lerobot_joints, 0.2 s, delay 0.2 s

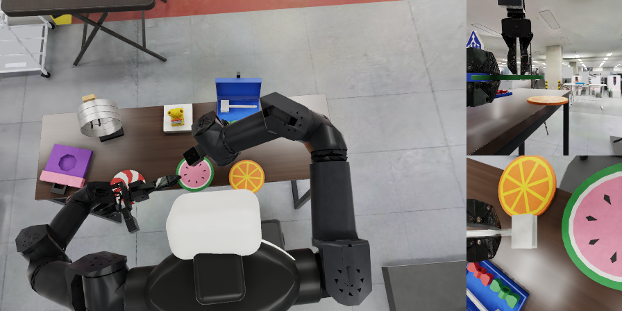R joints -104 -5 127 -100 -43 62 40, 423 -68 100, 11 -24 -96, 91 41 0, 10. L joints -28 53 -62 -68 -74 -44 59, 341 143 94, 23 -97 0, -1 0 -100, 7. Camera 38 -32 1269, 30 -2 -95, -11 -99 -1
{"right_j1.pos": -104.0, "right_j2.pos": -4.7, "right_j3.pos": 126.8, "right_j4.pos": -100.5, "right_j5.pos": -43.4, "right_j6.pos": 62.1, "right_j7.pos": 39.7, "right_grip.pos": 10, "left_j1.pos": -27.7, "left_j2.pos": 53.4, "left_j3.pos": -62.4, "left_j4.pos": -67.8, "left_j5.pos": -74.5, "left_j6.pos": -44.0, "left_j7.pos": 59.1, "left_grip.pos": 7}

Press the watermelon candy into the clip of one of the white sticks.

{"right_j1.pos": -104.0, "right_j2.pos": -4.7, "right_j3.pos": 126.8, "right_j4.pos": -100.5, "right_j5.pos": -43.4, "right_j6.pos": 62.1, "right_j7.pos": 39.7, "right_grip.pos": 0, "left_j1.pos": -34.6, "left_j2.pos": 48.1, "left_j3.pos": -65.2, "left_j4.pos": -60.2, "left_j5.pos": -80.8, "left_j6.pos": -49.3, "left_j7.pos": 63.8, "left_grip.pos": 0}
